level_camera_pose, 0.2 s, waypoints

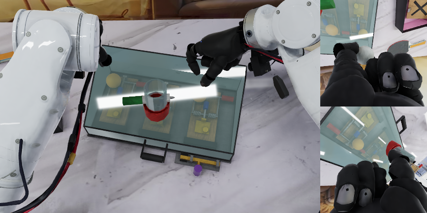R 75 529 359, -36 79 -49, 20 -45 -87, 37, tips -61 -107 191, -49 -154 203, -50 -116 104, -25 -109 113, -14 -107 107. L -159 495 401, 22 97 9, -55 5 83, 35, tips -25 113 211, -11 149 211, -23 116 122, -2 109 119, 11 106 111. Camera 698, -3 88 48, 100 4 0
R519632340464579451520455413037t500500500i500500500m500500500r500500500l500500500 L460624350522597509445505583035t500500500i500500500m500500500r500500500l500500500

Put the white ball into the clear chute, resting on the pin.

R519632340464579451520455413040 L468622346527596510452504588027
